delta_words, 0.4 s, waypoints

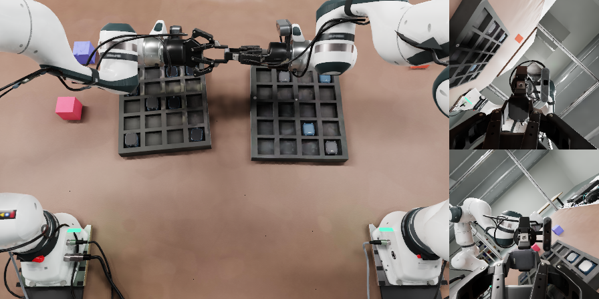R 3 776 581, -100 0 5, 4 64 76, 45. L -11 779 583, 100 0 -5, 3 -77 64, 38. Camera 1028, -1 94 34, 100 1 0

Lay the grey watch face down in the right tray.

R right 0 tipaway 0 close 40 L right 0 tipaway 0 open 19
